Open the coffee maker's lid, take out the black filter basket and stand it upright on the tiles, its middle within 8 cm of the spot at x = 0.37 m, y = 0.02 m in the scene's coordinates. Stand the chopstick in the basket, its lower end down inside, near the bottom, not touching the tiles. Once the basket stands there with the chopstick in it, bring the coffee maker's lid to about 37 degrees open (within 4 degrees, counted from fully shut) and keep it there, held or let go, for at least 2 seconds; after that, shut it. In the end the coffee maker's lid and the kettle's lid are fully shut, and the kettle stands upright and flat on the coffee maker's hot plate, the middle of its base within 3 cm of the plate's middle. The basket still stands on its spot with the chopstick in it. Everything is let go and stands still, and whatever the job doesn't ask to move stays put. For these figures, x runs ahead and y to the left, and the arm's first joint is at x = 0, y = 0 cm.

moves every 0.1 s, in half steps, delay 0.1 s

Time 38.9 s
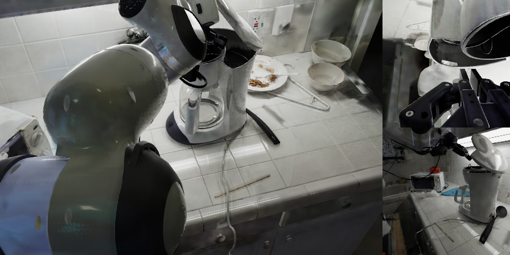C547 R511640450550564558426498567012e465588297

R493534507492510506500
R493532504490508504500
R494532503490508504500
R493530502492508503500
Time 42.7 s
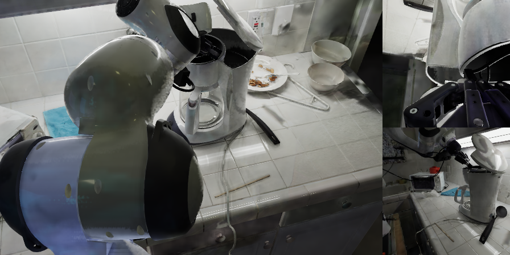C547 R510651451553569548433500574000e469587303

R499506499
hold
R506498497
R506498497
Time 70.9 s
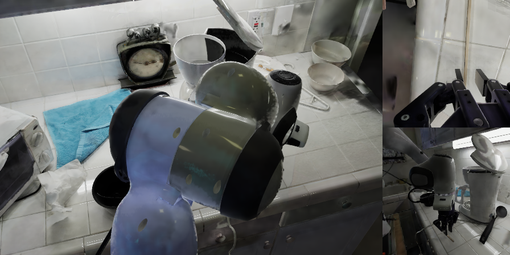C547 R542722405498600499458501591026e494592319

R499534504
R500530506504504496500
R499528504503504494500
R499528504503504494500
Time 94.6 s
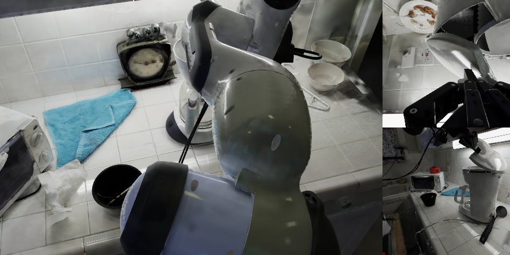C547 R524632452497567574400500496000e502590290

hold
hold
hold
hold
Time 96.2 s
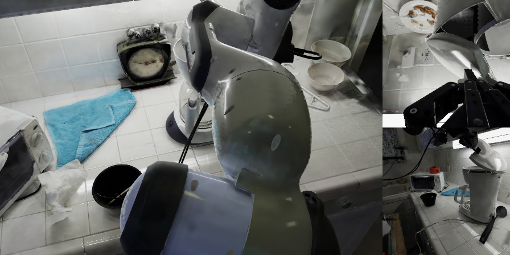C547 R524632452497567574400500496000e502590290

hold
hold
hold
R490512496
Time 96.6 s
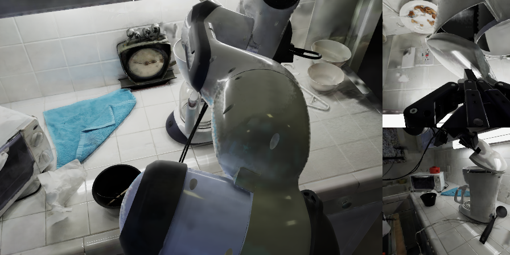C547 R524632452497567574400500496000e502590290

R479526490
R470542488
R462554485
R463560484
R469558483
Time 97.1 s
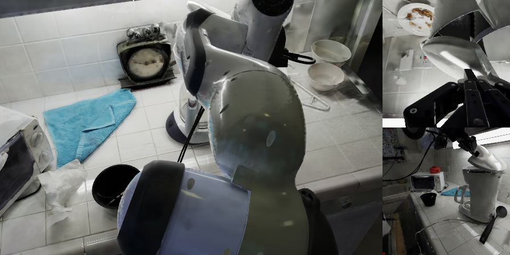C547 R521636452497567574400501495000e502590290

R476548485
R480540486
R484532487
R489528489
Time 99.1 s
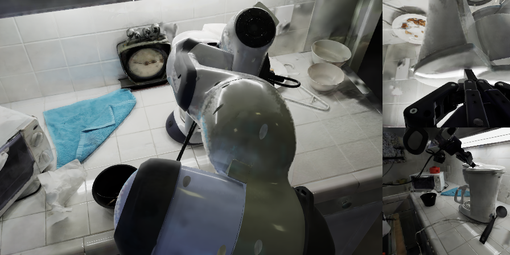C547 R517648450498567574400501496000e501590291

R496502496
R496502496
R496502499
R496502499
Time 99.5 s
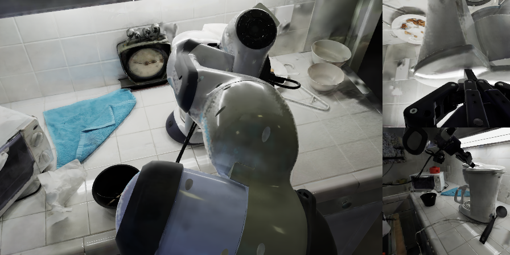C547 R517648449497567575400500496000e501590290

R497502500
R497502500
R497502500
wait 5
R497484492
R498464484
R501448470500498500514
R509430462503500500512
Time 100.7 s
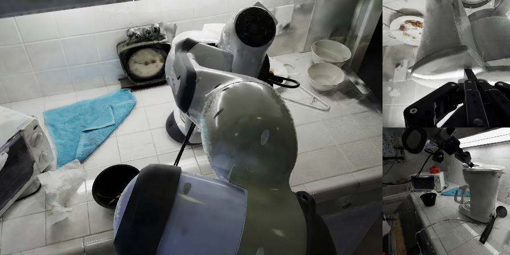C547 R515648448496568573400500495001e501590288

R516418446504502499535
R519414435504504499525
R519416426506504500540
R516420421506504500540
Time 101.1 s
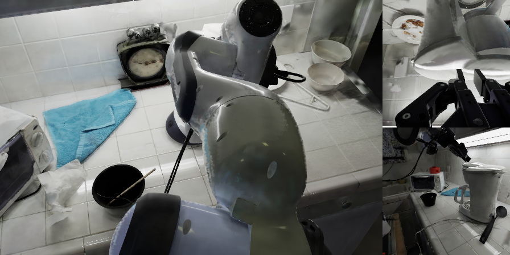C547 R516639441496568573400500494026e501591280

R516426418504502501540
R513428418503502500540
R513444440504504499538
R512462464504504499529
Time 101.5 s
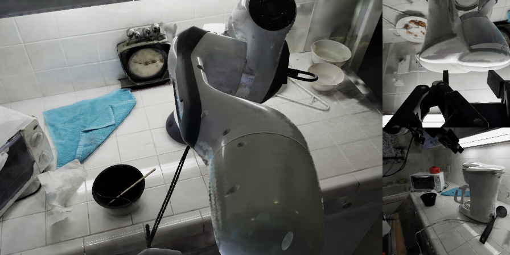C547 R516629430495568573400499493063e501594268

R513480484504506499519
R513490498504506499510
R514492503503506497500
R516490504503506497500
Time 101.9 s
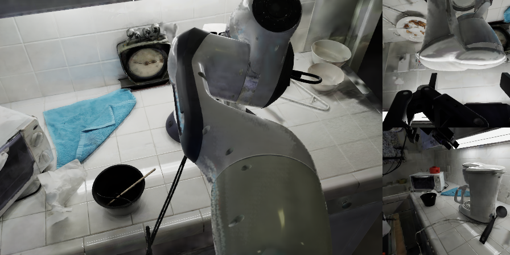C547 R516627427494568573400499493088e502596264

R516488504504506499500
R513488504
R509488506
R504492504
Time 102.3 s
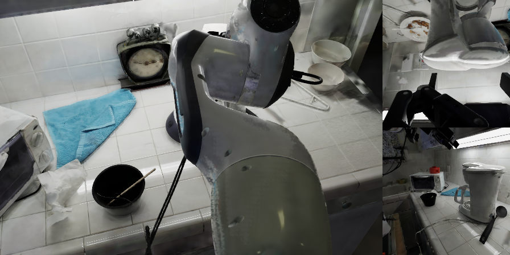C547 R517627427496568574400500495088e502596264

R503494503
R501496501
R501498501
hold
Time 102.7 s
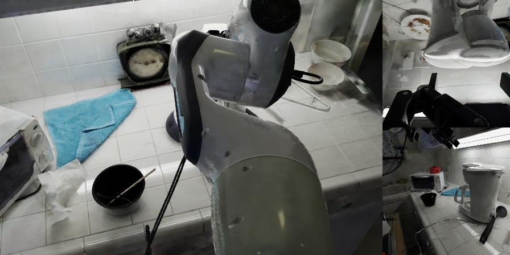C547 R518626427497567574400500496088e502596263

hold
hold
hold
hold
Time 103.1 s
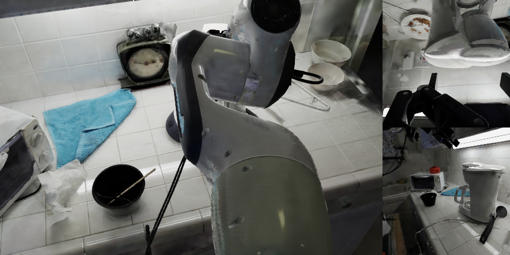C547 R518626427497567575400500496088e502596263

hold
hold
hold
hold
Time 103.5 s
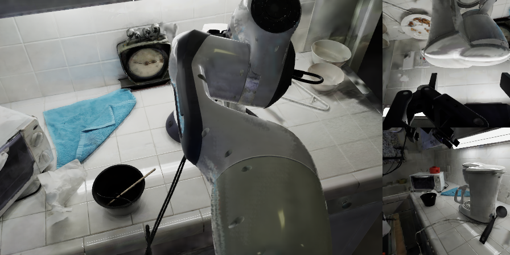C547 R518626427497567575400500496088e502596263

hold
hold
hold
hold
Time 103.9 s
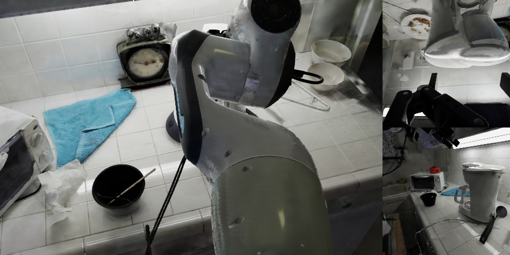C547 R518626427497567575400500496088e502596263

done
